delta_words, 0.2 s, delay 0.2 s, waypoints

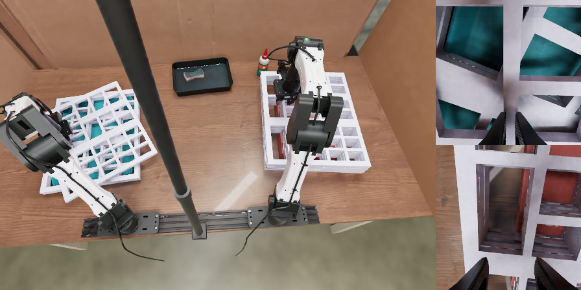R 232 707 550, -3 100 4, 100 2 5, 38. L -573 811 439, 1 100 5, 85 -3 53, 8. Camera 873, -1 88 47, 100 1 0

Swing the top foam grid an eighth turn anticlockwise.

R left 72 up 14 near 4 tipaway 1 cw 5 tipright 1 open 1 L right 15 up 6 near 24 ccw 20 tipleft 2 close 8
